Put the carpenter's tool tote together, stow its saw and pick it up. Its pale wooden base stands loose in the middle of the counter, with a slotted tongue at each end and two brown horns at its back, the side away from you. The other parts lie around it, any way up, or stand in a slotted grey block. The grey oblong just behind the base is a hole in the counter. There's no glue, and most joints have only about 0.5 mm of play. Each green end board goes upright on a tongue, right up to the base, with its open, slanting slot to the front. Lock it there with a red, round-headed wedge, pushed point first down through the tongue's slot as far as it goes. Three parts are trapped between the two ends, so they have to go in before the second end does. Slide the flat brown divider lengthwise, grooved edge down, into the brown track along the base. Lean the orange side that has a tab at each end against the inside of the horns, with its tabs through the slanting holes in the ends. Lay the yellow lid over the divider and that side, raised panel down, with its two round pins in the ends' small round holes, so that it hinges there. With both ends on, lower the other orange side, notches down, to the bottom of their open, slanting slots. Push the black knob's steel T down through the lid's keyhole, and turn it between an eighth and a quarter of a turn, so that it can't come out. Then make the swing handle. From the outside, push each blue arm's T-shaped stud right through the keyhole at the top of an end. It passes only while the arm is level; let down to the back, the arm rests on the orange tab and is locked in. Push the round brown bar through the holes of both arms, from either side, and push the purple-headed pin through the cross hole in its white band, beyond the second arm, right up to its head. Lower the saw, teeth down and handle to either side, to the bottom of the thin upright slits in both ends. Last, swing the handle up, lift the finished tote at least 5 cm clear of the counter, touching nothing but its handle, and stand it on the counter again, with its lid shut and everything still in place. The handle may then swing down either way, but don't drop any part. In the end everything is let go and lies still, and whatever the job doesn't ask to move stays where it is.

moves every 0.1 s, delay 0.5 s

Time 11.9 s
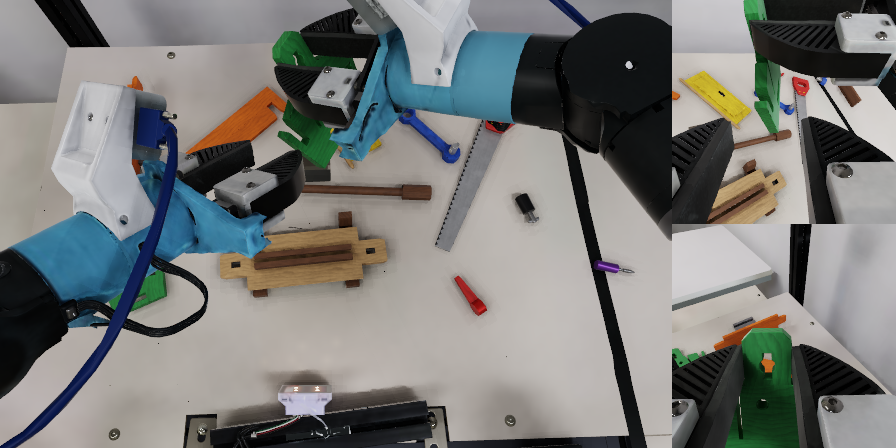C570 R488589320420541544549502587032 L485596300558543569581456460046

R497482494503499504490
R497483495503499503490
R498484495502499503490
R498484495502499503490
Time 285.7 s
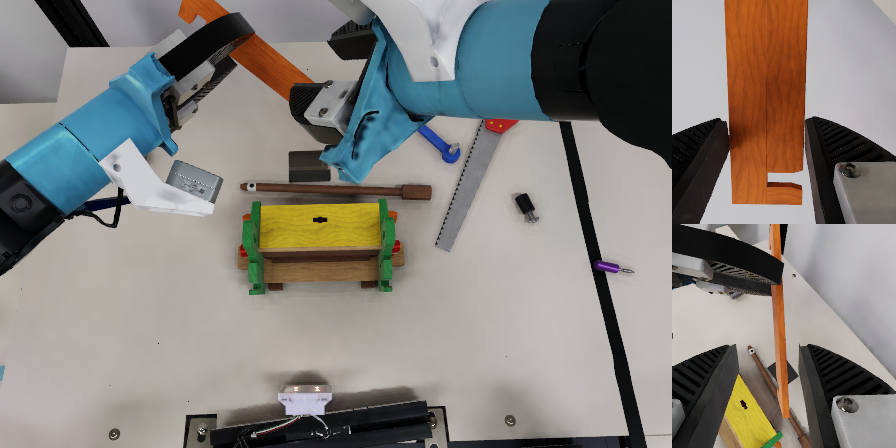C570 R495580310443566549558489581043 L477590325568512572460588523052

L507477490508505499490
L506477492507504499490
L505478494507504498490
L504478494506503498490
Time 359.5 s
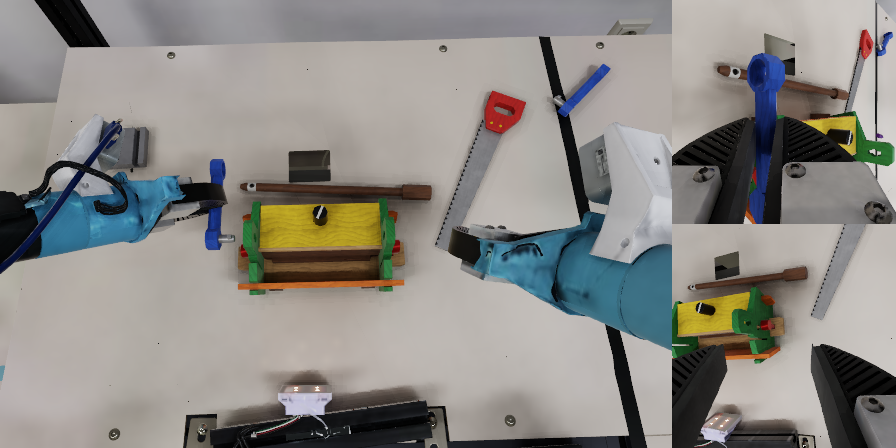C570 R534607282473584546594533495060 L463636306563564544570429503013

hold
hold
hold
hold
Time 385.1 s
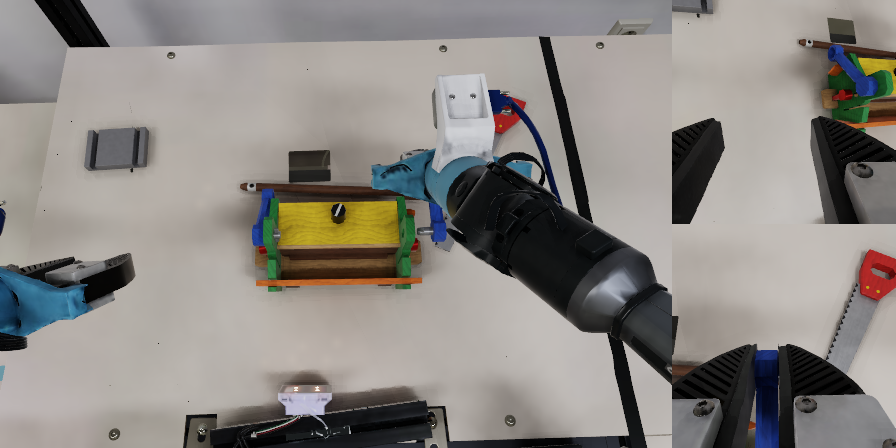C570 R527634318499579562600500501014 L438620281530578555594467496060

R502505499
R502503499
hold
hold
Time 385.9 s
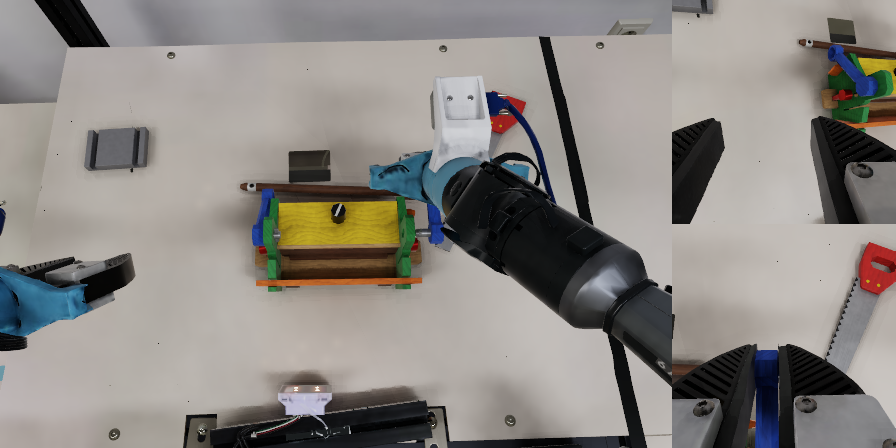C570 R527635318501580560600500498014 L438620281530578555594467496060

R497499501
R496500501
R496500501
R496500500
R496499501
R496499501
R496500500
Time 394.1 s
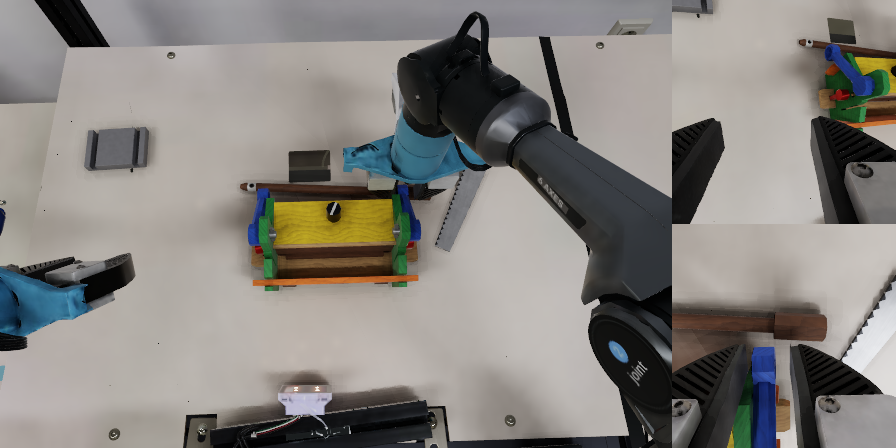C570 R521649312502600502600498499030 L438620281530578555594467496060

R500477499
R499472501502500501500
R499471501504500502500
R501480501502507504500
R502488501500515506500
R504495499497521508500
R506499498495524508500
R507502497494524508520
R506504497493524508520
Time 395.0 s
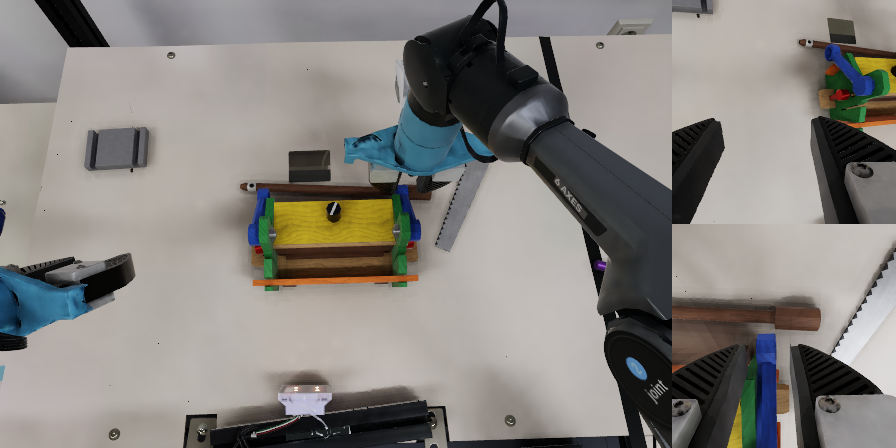C570 R521642312501600504600499499030 L438620281530578555594467496060

R506504498493524508512
R505504499493524508500
R505505499493525508500
R505505499493525507500
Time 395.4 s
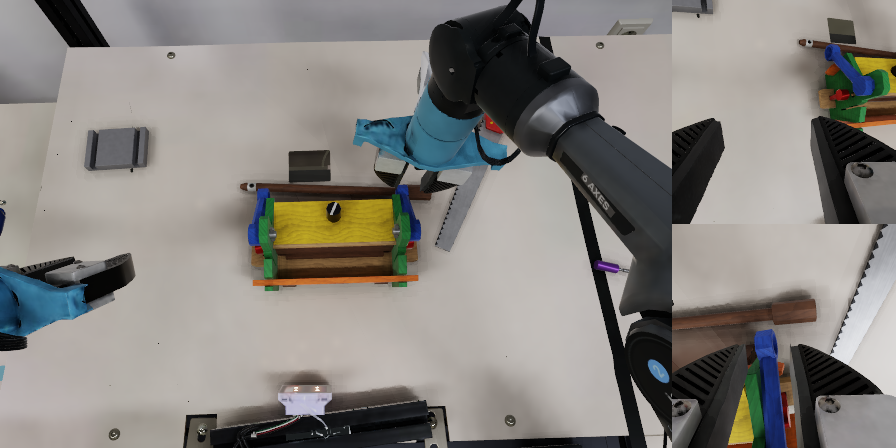C570 R522641312494600502598506479034 L438620281530578555594467496060

R505505500493525507500
R505505502494524507500
R505504504494524508500
R504504504494525508500
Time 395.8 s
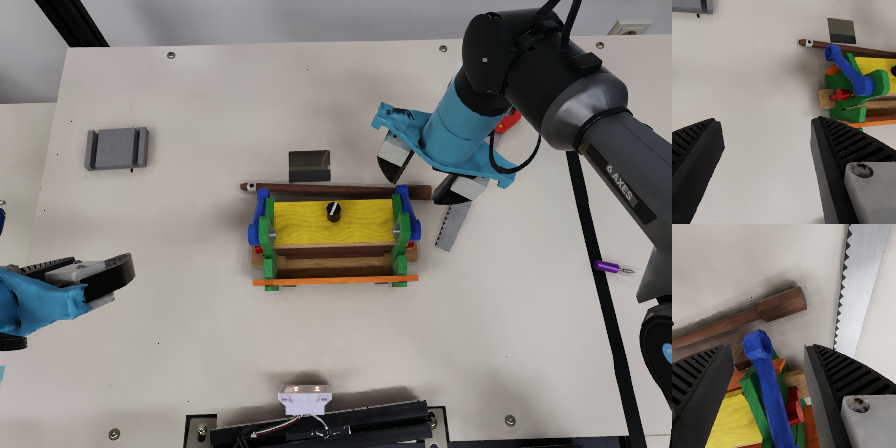C570 R524642311486599497588511454050 L438620281530578555594467496060

R504503505494525507500
R504503505493525507500
R505503505493525507500
R505503505493525507500
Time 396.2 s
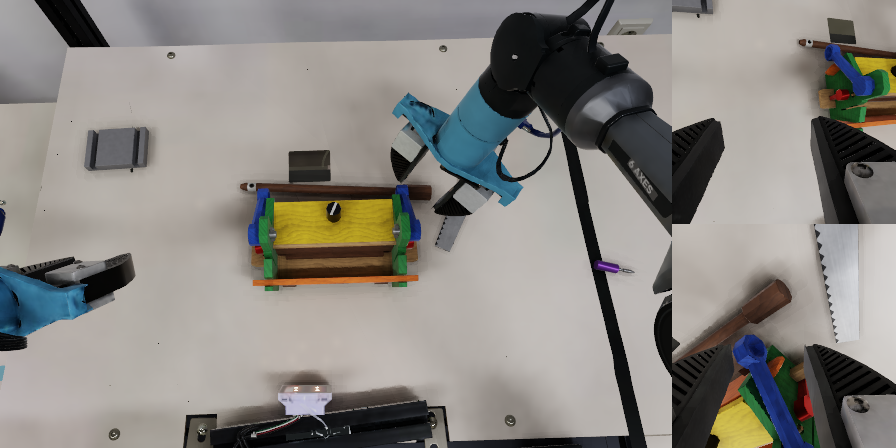C570 R526643310478597493572512432050 L438620281530578555594467496060

R505504506492525507500
R505503506492524508500
R506503507492524508500
R506505507492525508500
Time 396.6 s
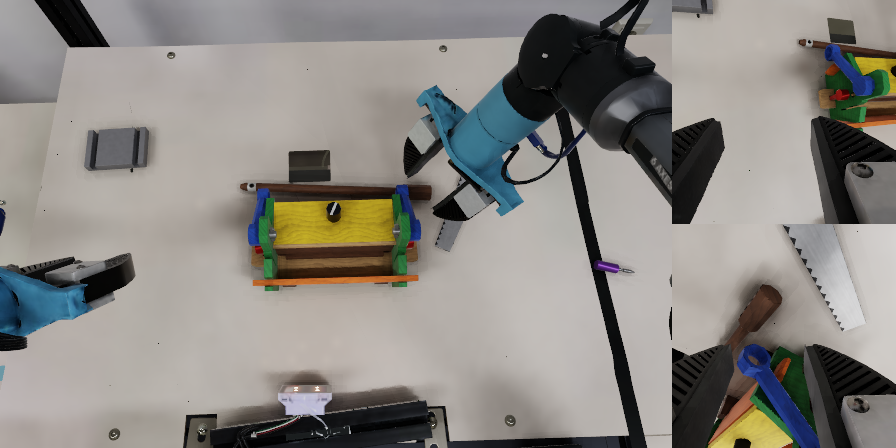C570 R527644311469595493551510415050 L438620281530578555594467496060

R504508507492524507500
R503510507491523507500
R502509506493517505500
R501507504495511503500
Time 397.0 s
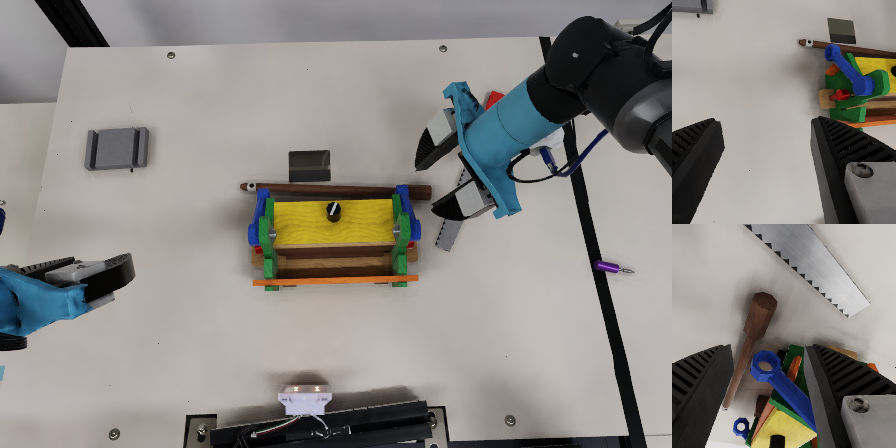C570 R528643312460592495527506404050 L438620281530578555594467496060

R501505502498506501500
R501504501499503501500
R501504501
R501503502
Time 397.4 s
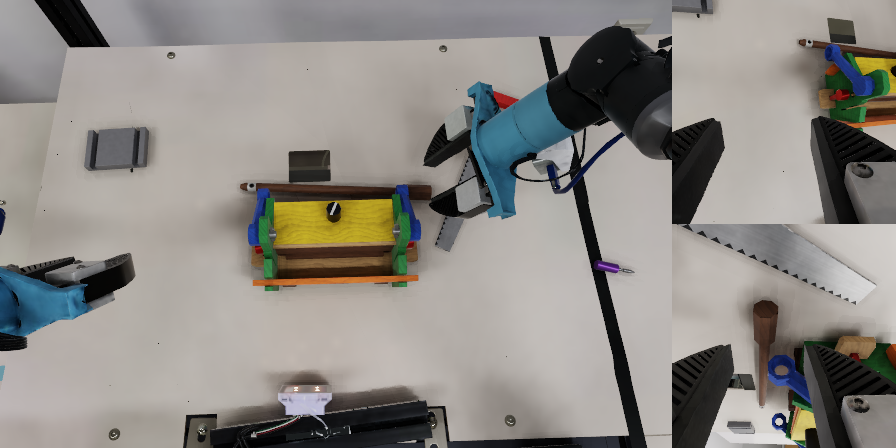C570 R529645314453588498503499400050 L438620281530578555594467496060

R501503501
R500502500
hold
hold
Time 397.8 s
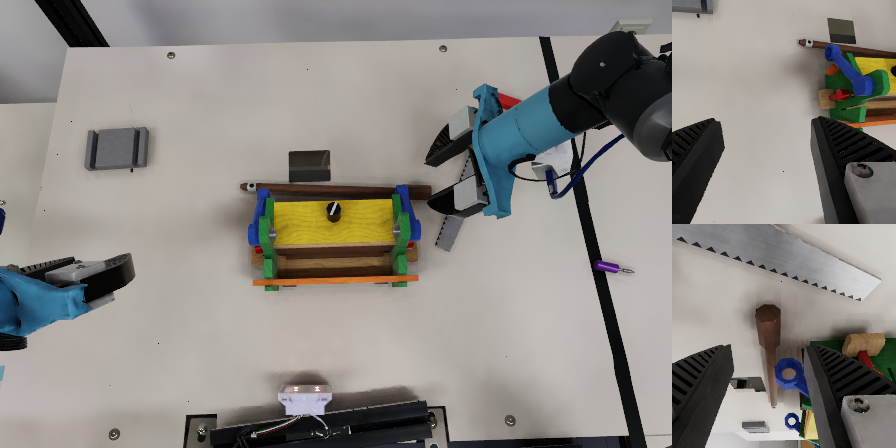C570 R529645315452588499497497400050 L438620281530578555594467496060

hold
R496509500499500500492
R494516501499500500492
R492518501499500500495
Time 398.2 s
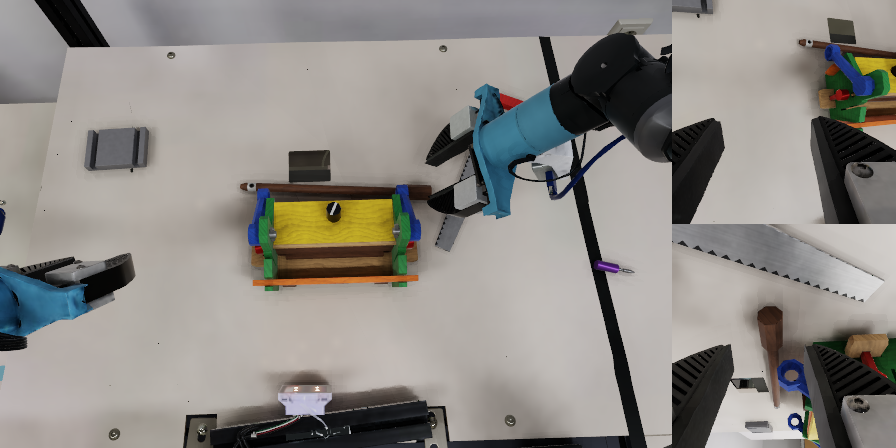C570 R530646315451587500496497400050 L438620281530578555594467496060

R491516500
R491513500
R491510499
R492509500
R492508500
R492507500
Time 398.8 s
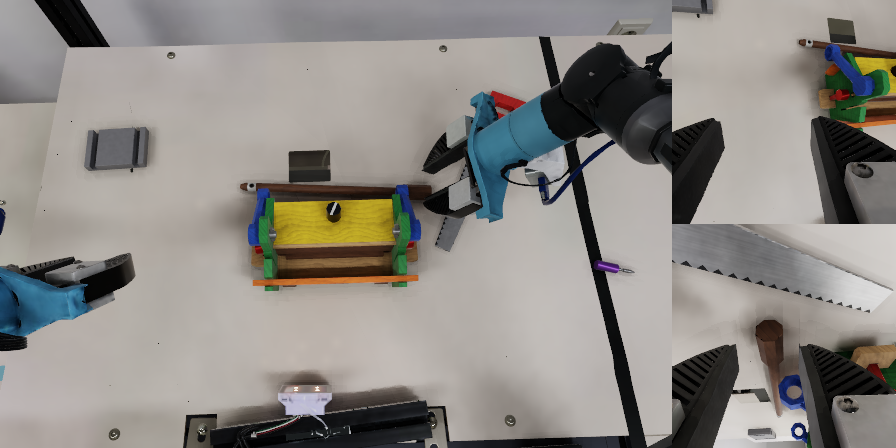C570 R529651316451587499493495400043 L438620281530578555594467496060

R493507499
R494506499
R495503499
R496503498
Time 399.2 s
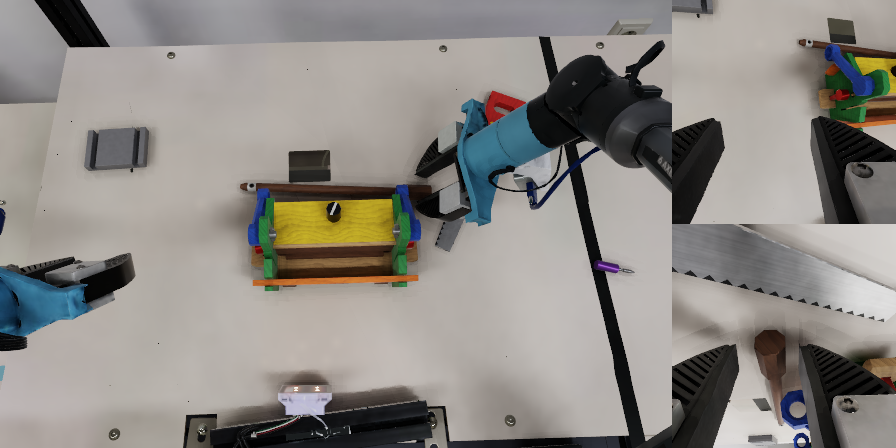C570 R527654316451587499493495400043 L438620281530578555594467496060

R497503497
R497503497
R497503497500498499460
R497503497500498499460
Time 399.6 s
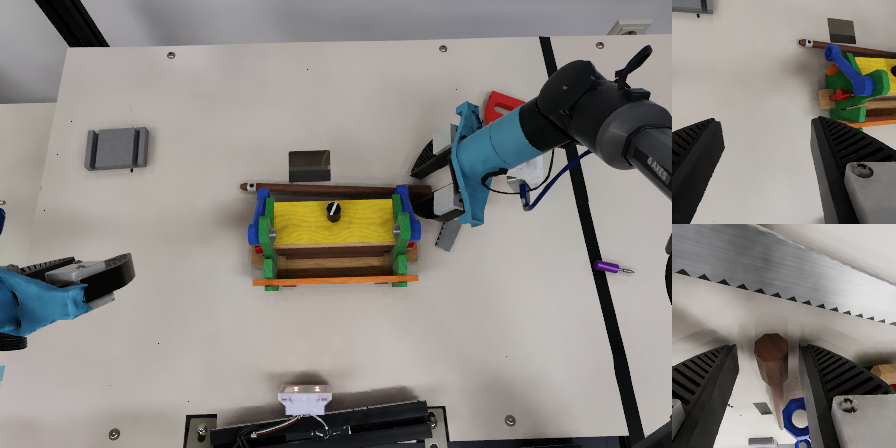C570 R526656316451587500493496400043 L438620281530578555594467496060

R498503496499498500472
R500503495498499500481
R500503496498499500482
R500502496498499500482
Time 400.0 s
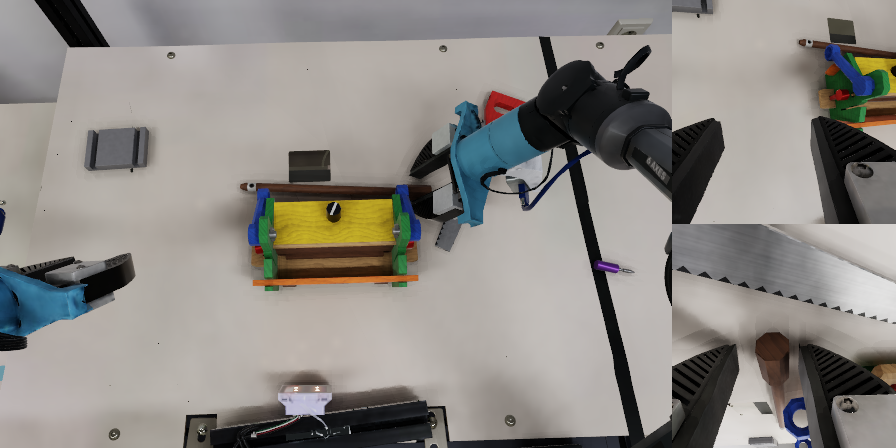C570 R526656317451587501493497400036 L438620281530578555594467496060

R500502496
R500502496
R500502496
R500502496
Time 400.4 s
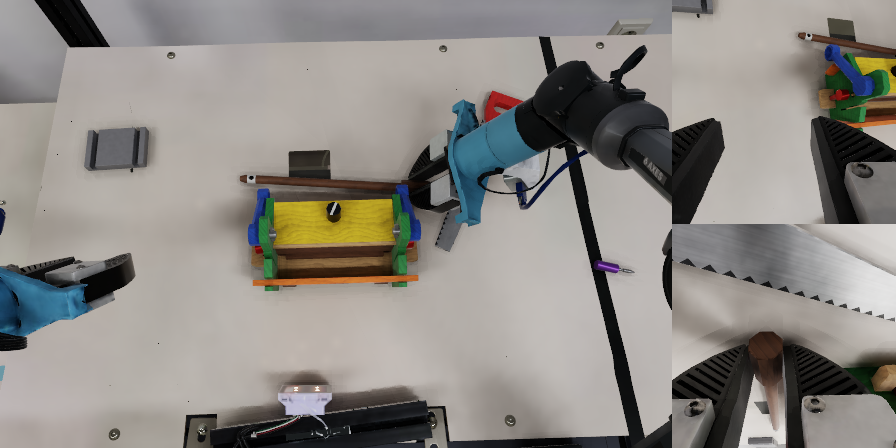C570 R525656317451587501494498400020 L438620281530578555594467496060

R500502496
R500502496
R500502496
R500502497
R500487496
R500472496
R500463498
R500456505
R512442514510501502490
R524433517515500504490
R536443521518500504490
R543456524519501503490
R544467526519501503490
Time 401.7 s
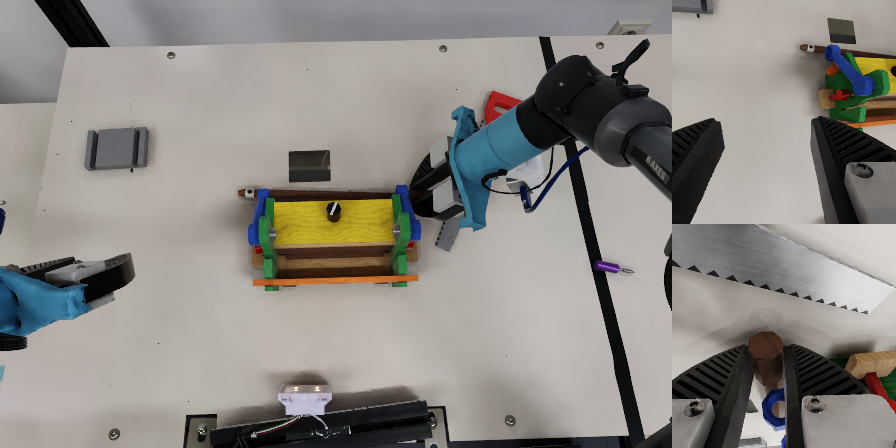C570 R525653313452587493496490401020 L438620281530578555594467496060

R530473521515501502490
R530477518515501501490
R535478518515501501490
R541479518517500500490
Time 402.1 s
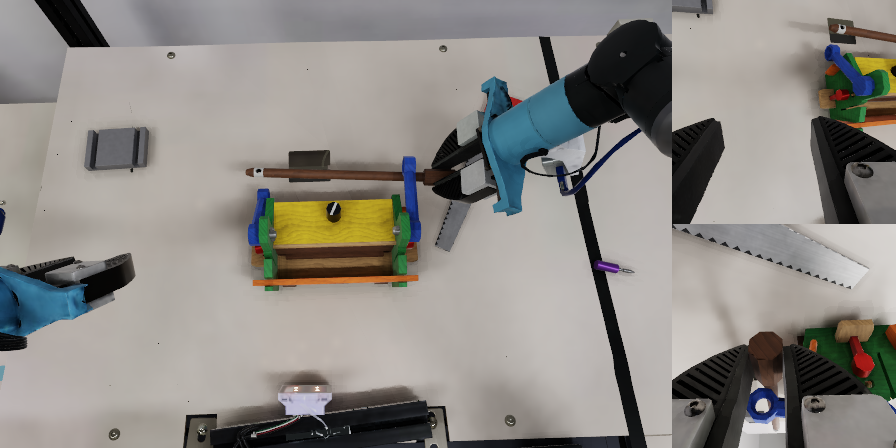C570 R532640315450586500497498400020 L438620281530578555594467496060

R533481515514501500490
R534484512513501499490
R537487510513501499490
R543489509514501499490
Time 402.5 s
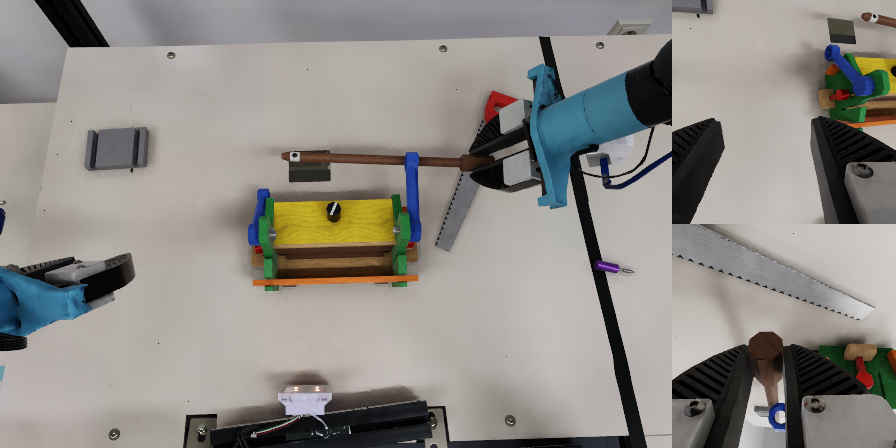C570 R543638318448585508497508400020 L438620281530578555594467496060

R534489509512501499490
R534491507511501499490
R537494505512501499490
R543495503513501498490
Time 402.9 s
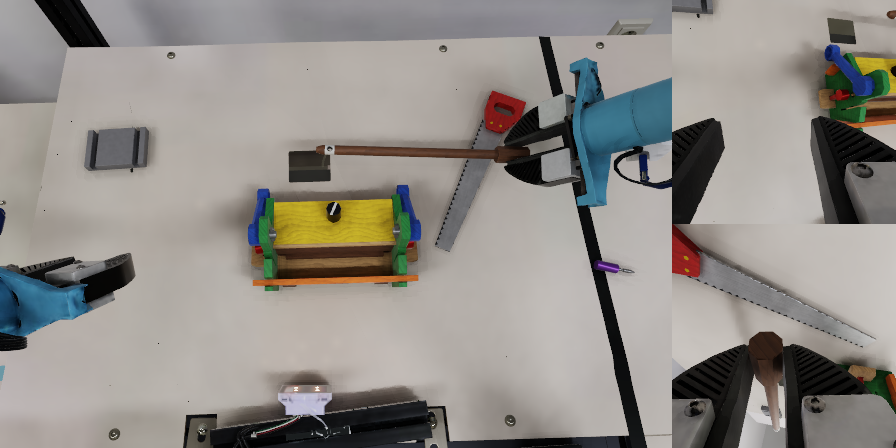C570 R554637321448584516498518402020 L438620281530578555594467496060

R535494504511501498490
R535495502511501498490
R536497500511501498490
R538498498512501498490
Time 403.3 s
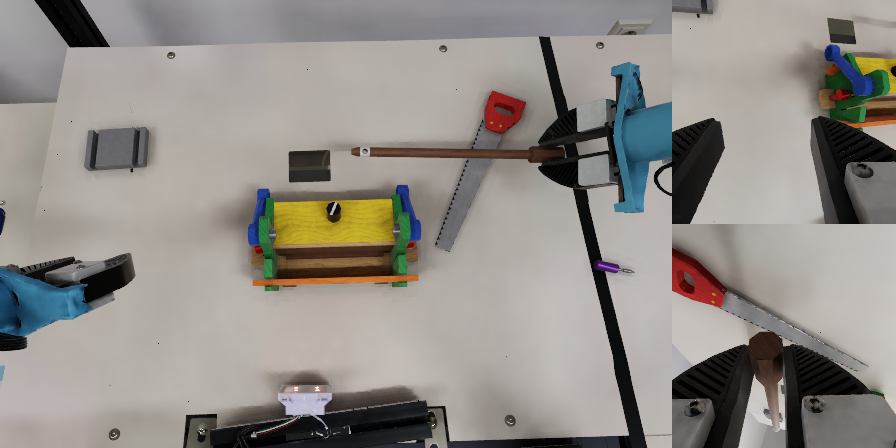C570 R565638321448583523499526404020 L438620281530578555594467496060

R534497499510501498490
R523500499509500498490
R514502499508500498490
R510502498507500499490
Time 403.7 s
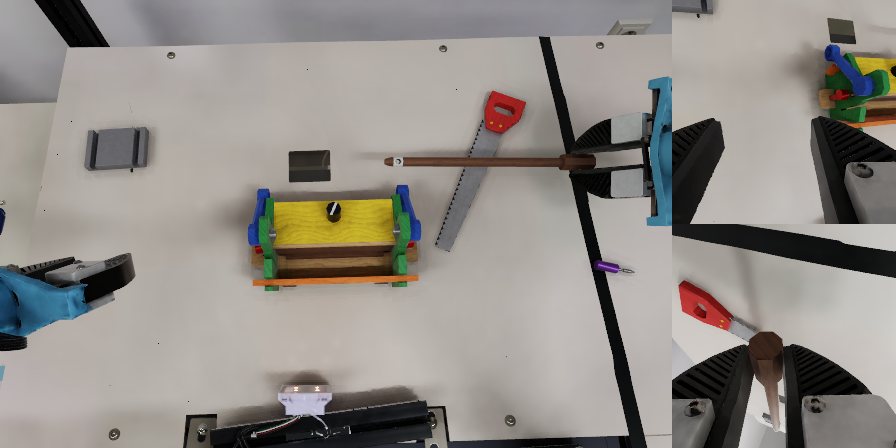C570 R576641319449581529500534406020 L438620281530578555594467496060

R511502501507501498490
R512500503507502498490
R512499504507502497490
R512498505506502497490
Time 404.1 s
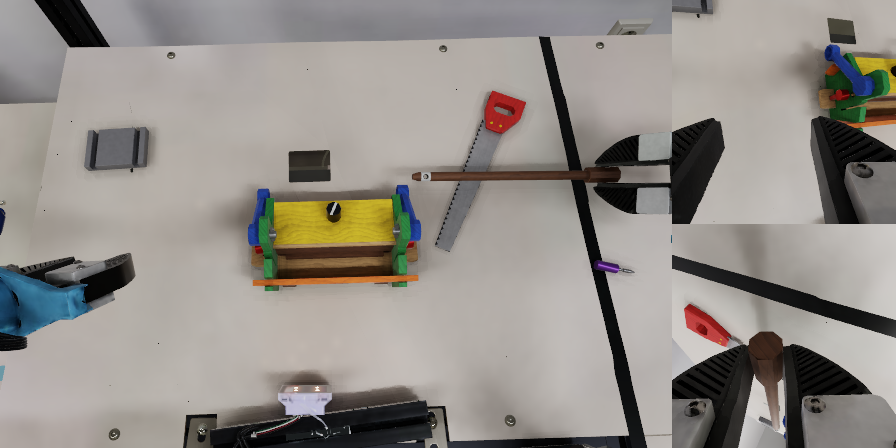C570 R584644316448579533501539408020 L438620281530578555594467496060

R512498505506502497490
R512498505505503498490
R512496505505503498490
R511494507505503497490
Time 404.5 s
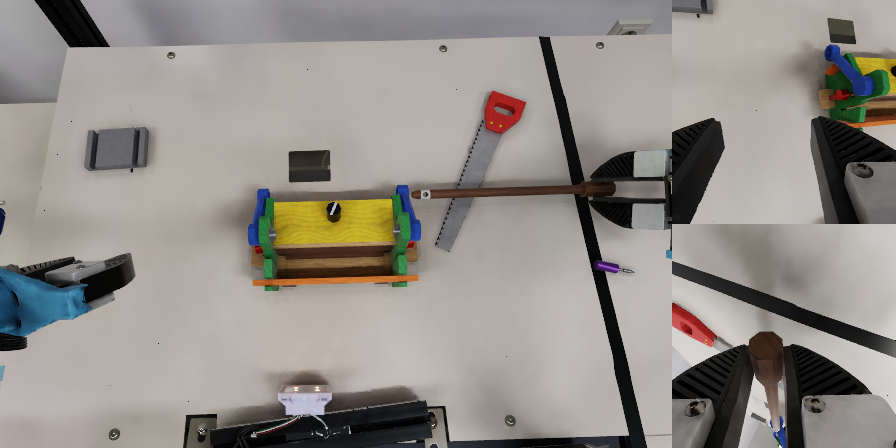C570 R584648313446577534503542409020 L438620281530578555594467496060

R511492508505503497490
R510491508505503497490
R510490508504503497490
R510490508504504497490
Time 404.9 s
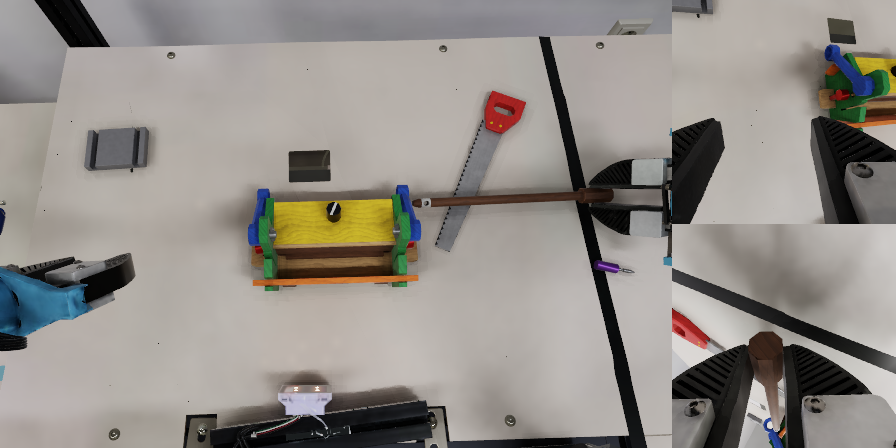C570 R585650312446577534504543410020 L438620281530578555594467496060

R509491507504503497490
R507491506503502498490
R504493504
R502496503
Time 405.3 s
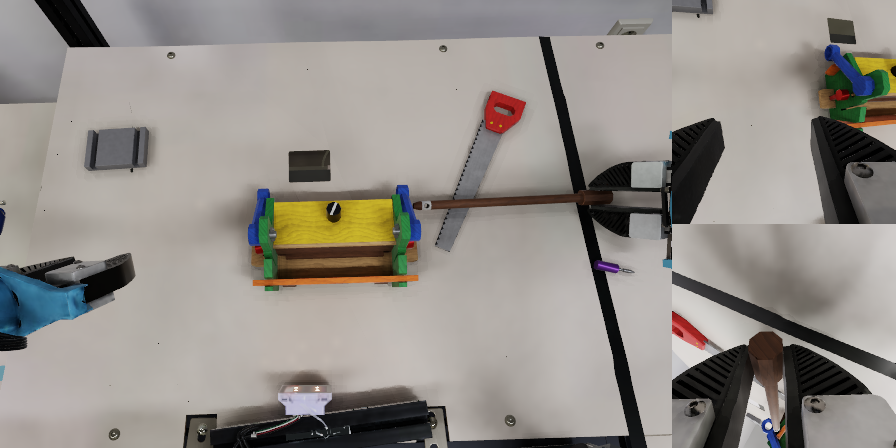C570 R585651312445576535504544410020 L438620281530578555594467496060

R502497502
R501498501
hold
hold
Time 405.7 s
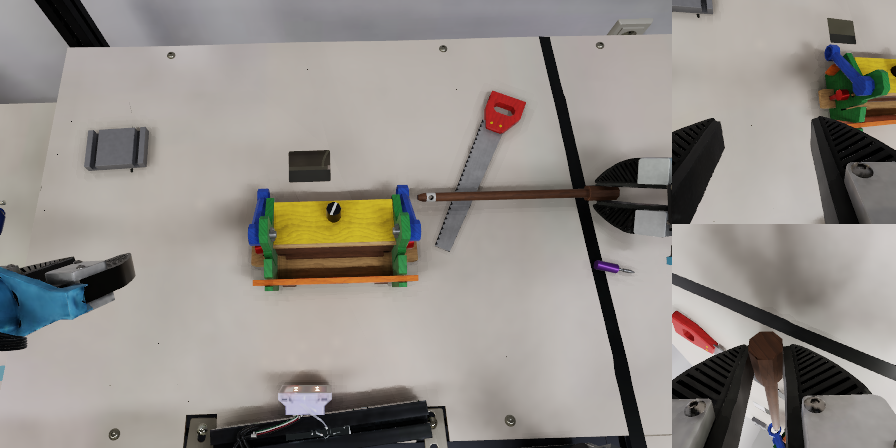C570 R587650313448576538502546411020 L438620281530578555594467496060

hold
hold
R496500499
R493499499
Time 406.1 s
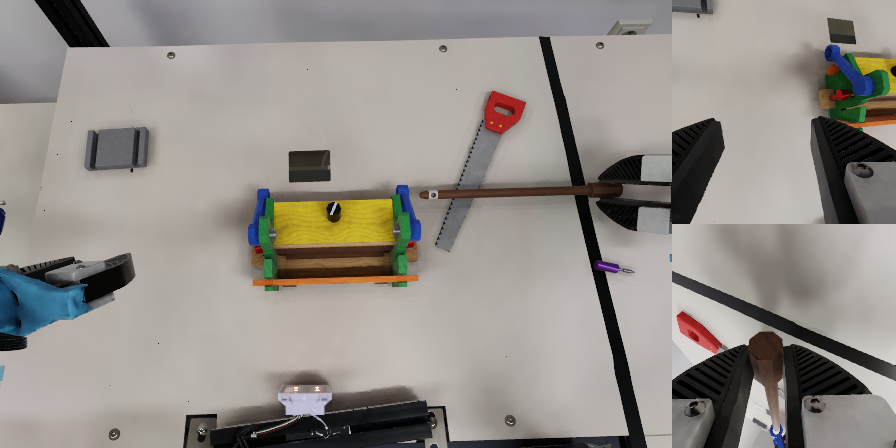C570 R588649314448576539503546411020 L438620281530578555594467496060

R492500499
R490501498500501500490
R488503498
R489503498
R493504499
R496504499
R497504499
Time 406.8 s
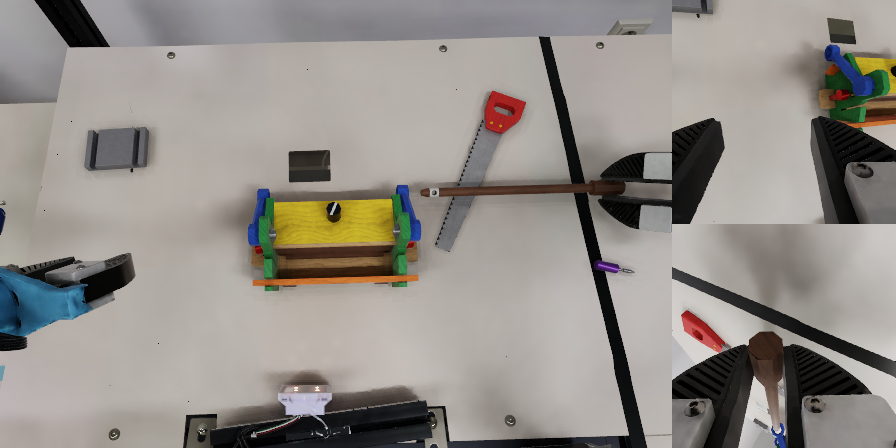C570 R587648314449576539502547412020 L438620281530578555594467496060

R497504499
R496504499
R497503499
R498502499
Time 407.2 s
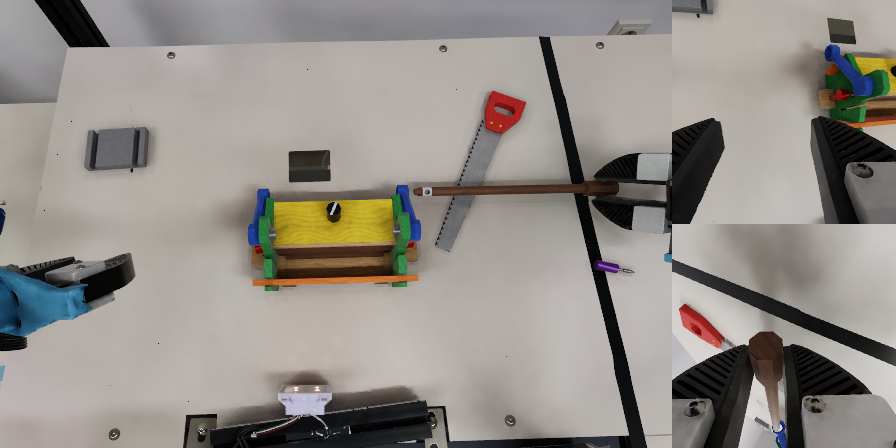C570 R585647314449576540502547412020 L438620281530578555594467496060

hold
hold
hold
hold
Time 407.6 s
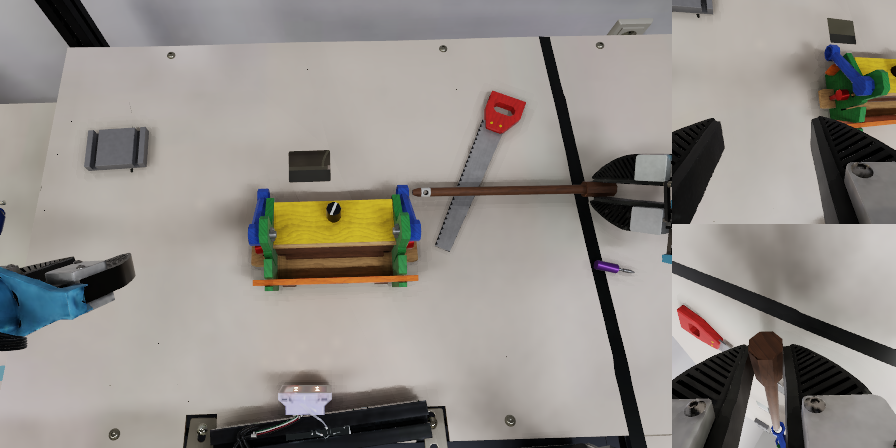C570 R585648314449576540502547412020 L438620281530578555594467496060

hold
R499499500
R497499500
R496499500
R495500500
R495500500
R495500500
R495500500
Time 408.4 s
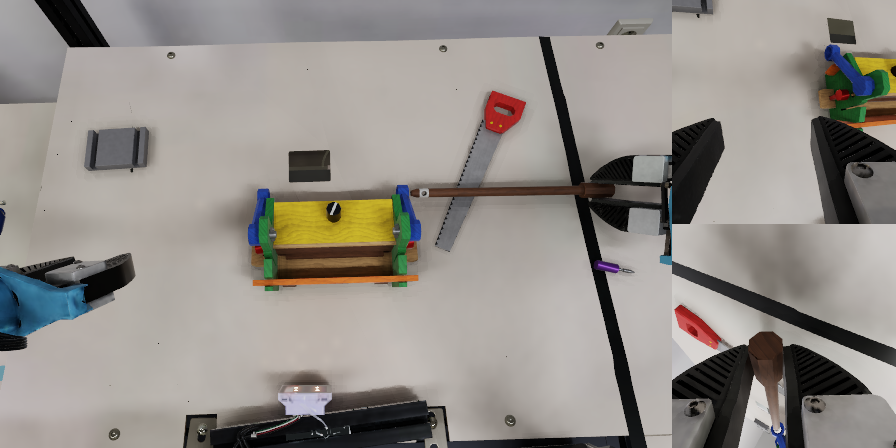C570 R584648314449576540501547412020 L438620281530578555594467496060

R494500500
R493501500
R494500500
R493500500
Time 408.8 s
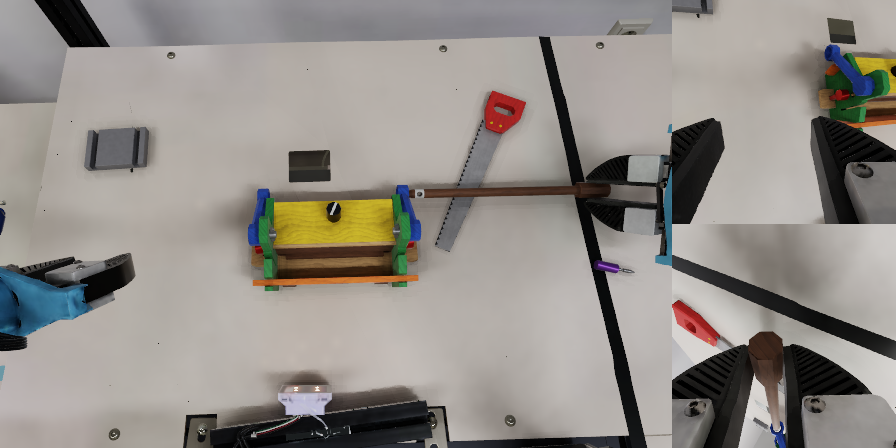C570 R583648313449576539502547412020 L438620281530578555594467496060

R493500500
R493500500
R496500500
R498500500
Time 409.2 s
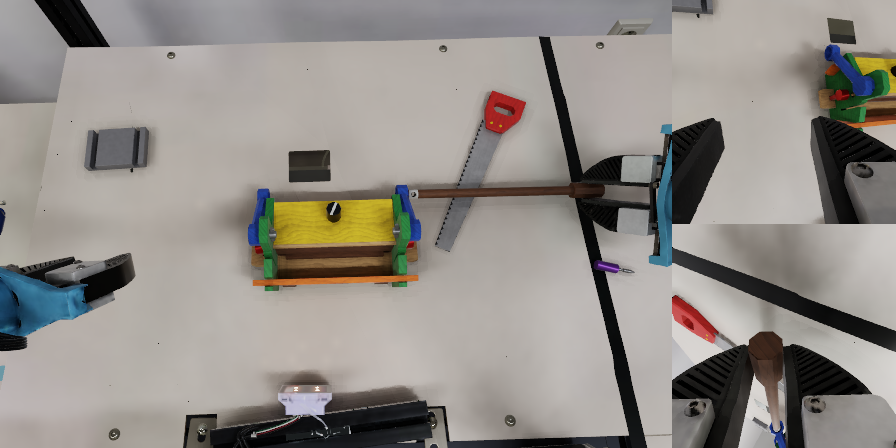C570 R581648313449577540502547412020 L438620281530578555594467496060

hold
hold
R488500499
R477500499
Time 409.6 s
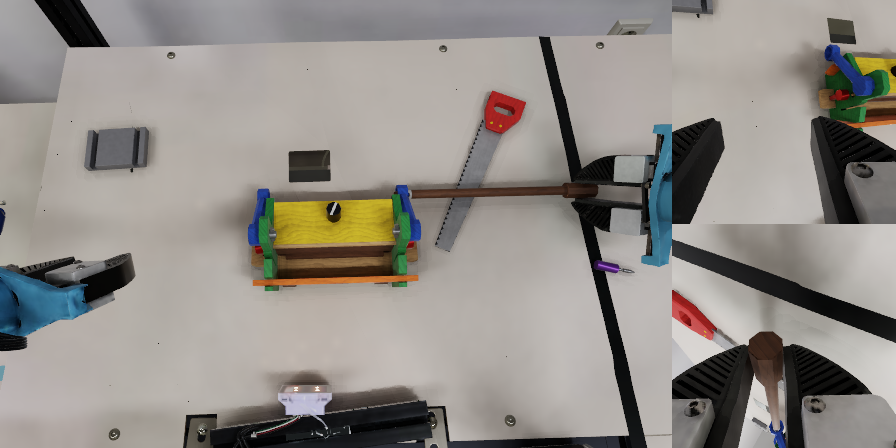C570 R579648313449577540502547412020 L438620281530578555594467496060

R468501499
R466501499
R466501499
R467500499
R467500500
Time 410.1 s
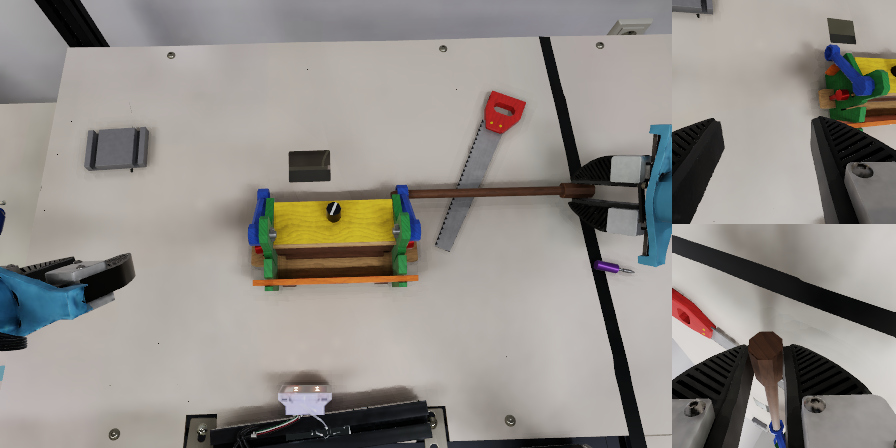C570 R577648313449577540502547412020 L438620281530578555594467496060

R467500499
R467500499499500501490
R467500499
R466500499
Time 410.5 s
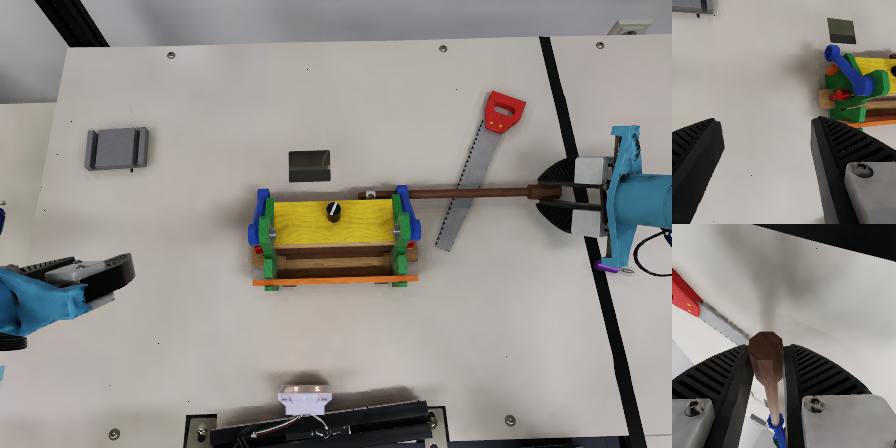C570 R565648313449577539502547412020 L438620281530578555594467496060

R466500499
R466500500
R466500499
R476500500
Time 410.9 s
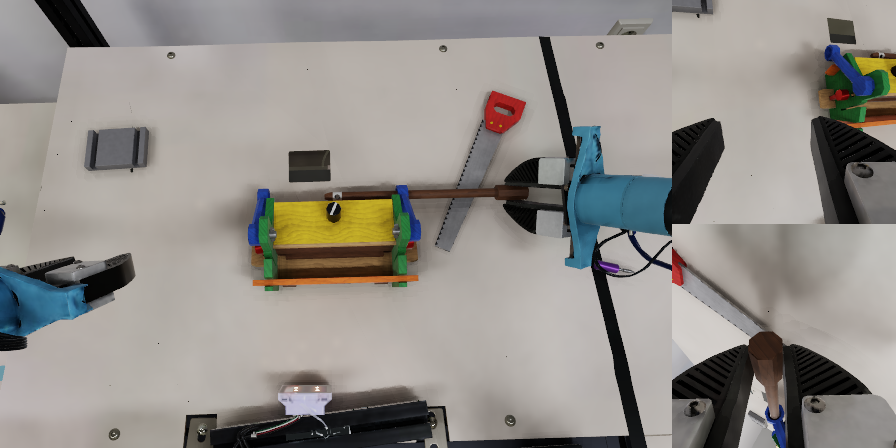C570 R554648312449577539502547412020 L438620281530578555594467496060

R486500500
R492500500
R494500500
R494500501
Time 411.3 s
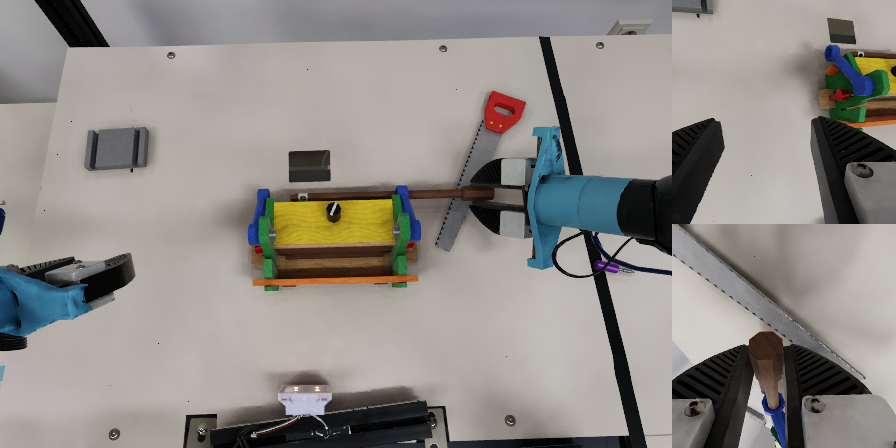C570 R543648312449577539502546411020 L438620281530578555594467496060

R495500501
R495500500
R495500500
R490500500
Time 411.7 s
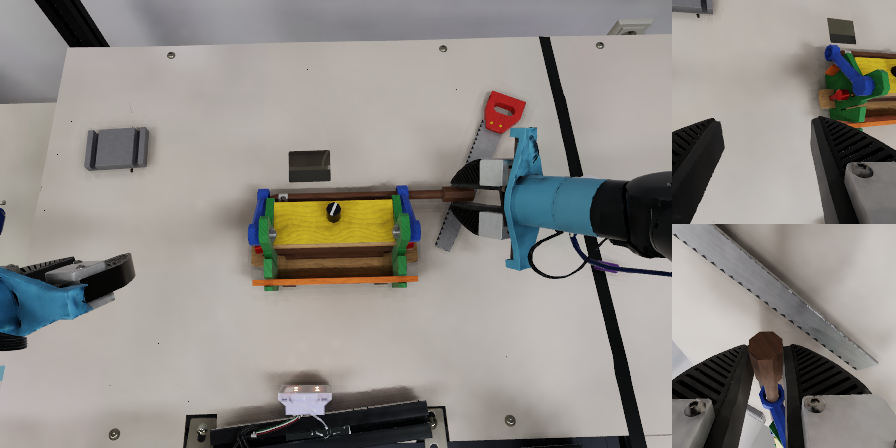C570 R537648312449577539502546411020 L438620281530578555594467496060

R485500500
R489500501
R489500500
R490500500
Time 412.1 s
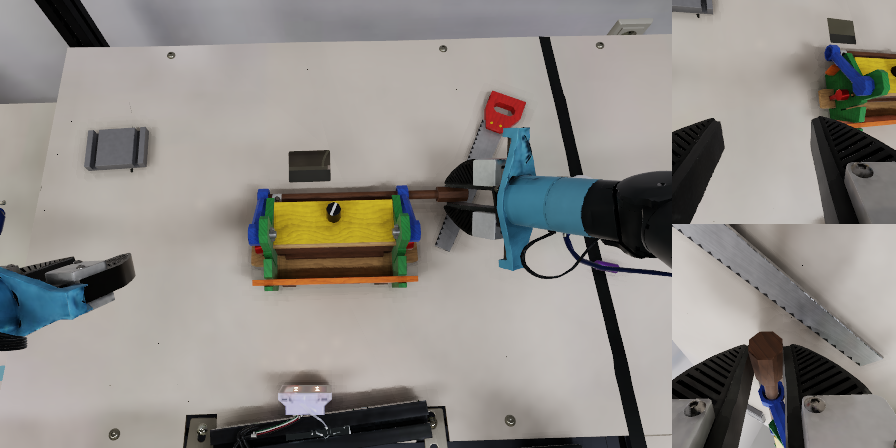C570 R535648312449577539502546411020 L438620281530578555594467496060

R489500500
R493500501
R494500501
R493500501
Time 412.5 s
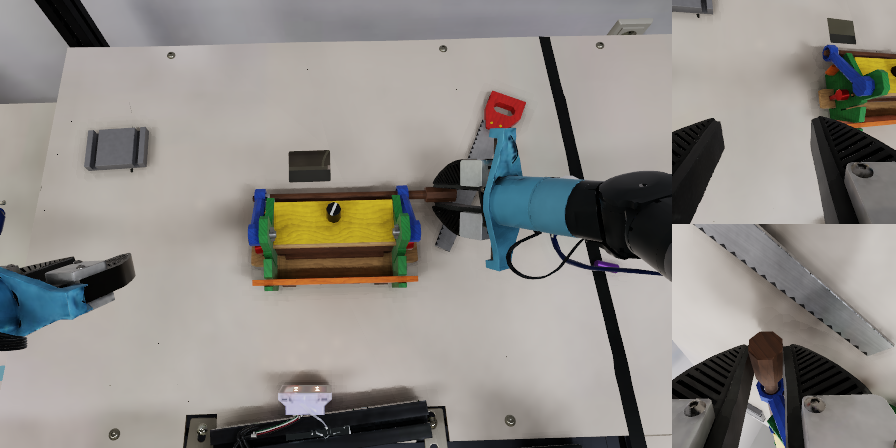C570 R531648312449577539502546411020 L438620281530578555594467496060

R495500501
R494500501
R494500501
R495500501
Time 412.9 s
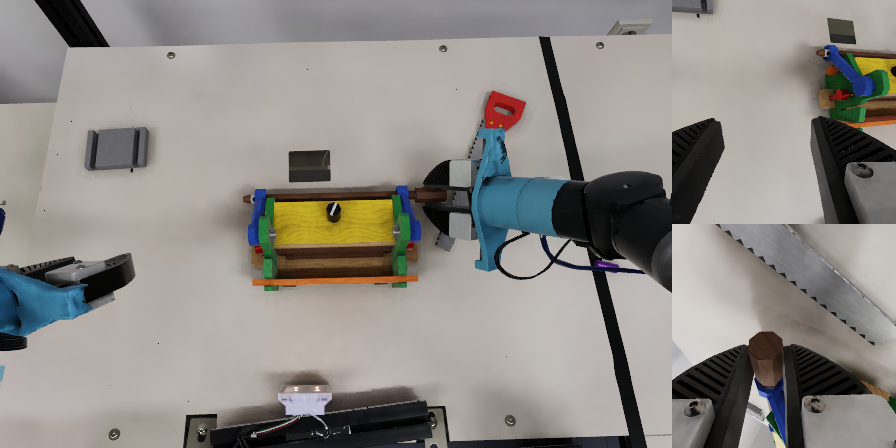C570 R528648312449577539502546411020 L438620281530578555594467496060

R497500501
hold
hold
hold
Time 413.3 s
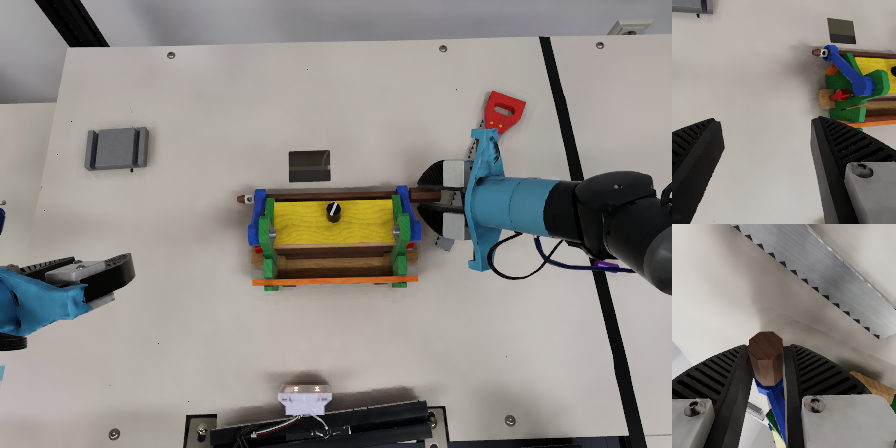C570 R526648311449577539502546411020 L438620281530578555594467496060

R499500500500500500517
R499500500500500500517
R499500500500499500515
hold
R502501501
R502501501
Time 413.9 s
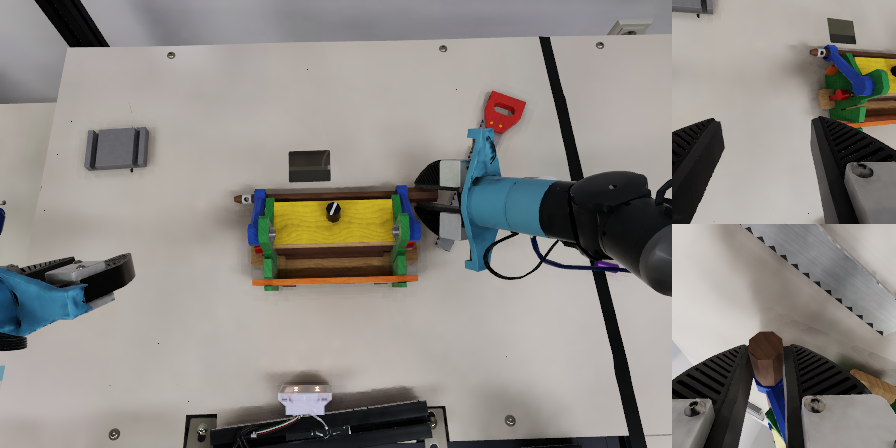C570 R526648312449577539502546411021 L438620281530578555594467496060

hold
hold
hold
R506492496
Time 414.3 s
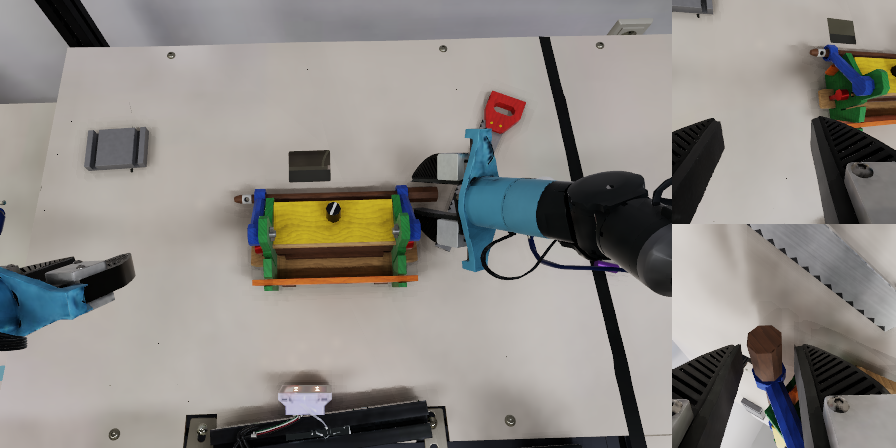C570 R525648311449577539502546411036 L438620281530578555594467496060

R512483491
R513480489
R512481489
R521487489497501498500
R532492488494502496500
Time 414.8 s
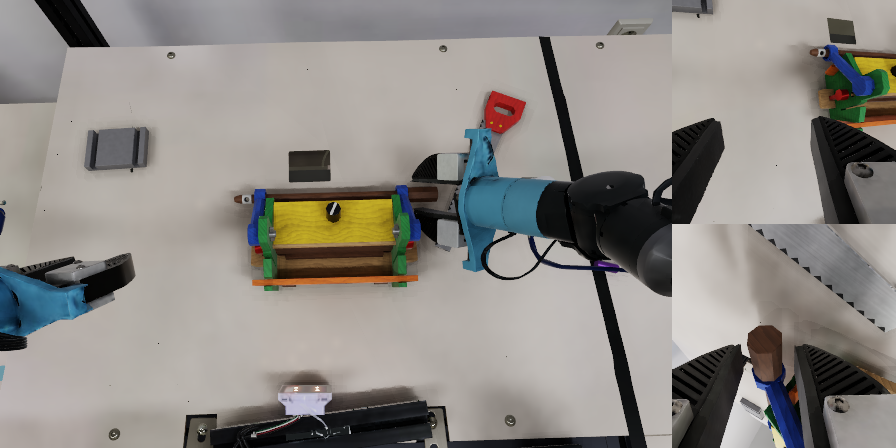C570 R525648311449577539502546411036 L438620281530578555594467496060

R541495489492503494500
R531496492494502495500
R531499492493503494500
R534501492491504493500
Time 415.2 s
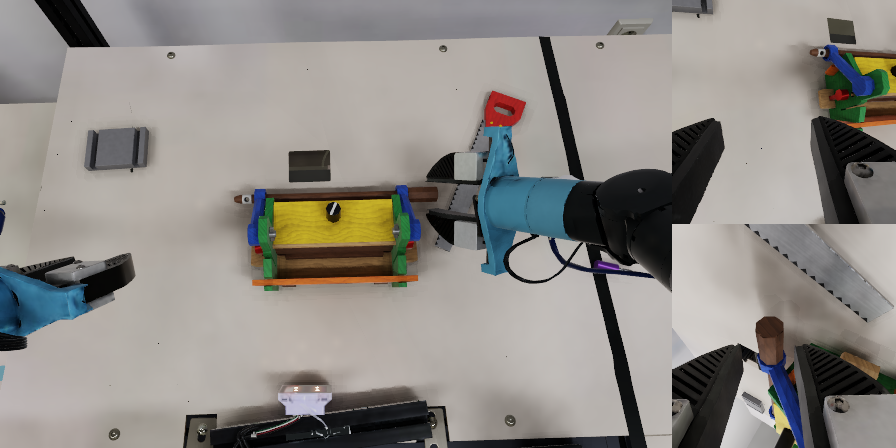C570 R529643309449577539503546411036 L438620281530578555594467496060

R542503491489505492500
R533503493491504493500
R533505491491504493500
R535506489490505492500
